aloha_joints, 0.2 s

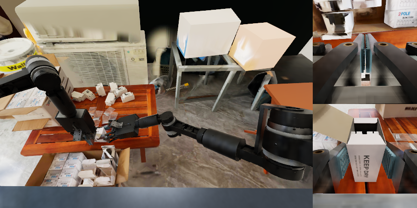R joints -38 115 -14 150 40 -107, 470 276 58, 0 91 -41, 100 0 0, 38. L joints 4 35 -104 93 -88 -49, 406 286 101, 0 0 -100, 0 100 0, 1. Torso joints 36. Base. Camera 112 2 704, 65 0 -76, 1 -100 0
[0.062, 0.614, -1.820, 1.619, -1.533, -0.862, 0.01, -0.670, 2.010, -0.237, 2.622, 0.694, -1.875, 0.45, 0.036, 0.000, 0.000, 0.000]

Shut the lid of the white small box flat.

[0.033, 0.632, -1.788, 1.597, -1.552, -0.848, 0.03, -0.670, 2.010, -0.237, 2.622, 0.693, -1.874, 0.40, 0.036, 0.000, 0.000, 0.000]
